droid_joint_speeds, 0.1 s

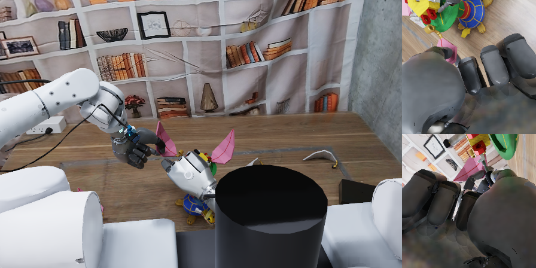R joints -64 -27 -42 -116 -118 -15 -6, 471 78 199, 85 17 -49, -37 -47 -80, 9, tips -28 -163 222, -26 -178 224, -7 -148 128, 12 -151 122, 32 -151 116. L joints -15 59 72 -108 -109 64 41, 548 107 203, 1 -82 -57, 28 55 -79, 2, tips -34 162 224, -36 170 224, -12 147 136, 10 150 133, 29 151 125. Camera -204 71 813, 80 -8 -59, -10 -99 0

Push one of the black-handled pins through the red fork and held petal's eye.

[0.02, -0.04, 0.04, -0.01, 0.06, 0.02, -0.02, 1.00, 0.000, 0.000, 0.000, 0.000, 0.000, 0.000, 0.000, 0.000, 0.000, 0.000, 0.000, 0.000, 0.000, 0.000, 0.000, -0.23, 0.03, 0.33, -0.04, -0.09, -0.18, 0.00, 1.00, 0.000, 0.000, 0.000, 0.000, 0.000, 0.000, 0.000, 0.000, 0.000, 0.000, 0.000, 0.000, 0.000, 0.000, 0.000]
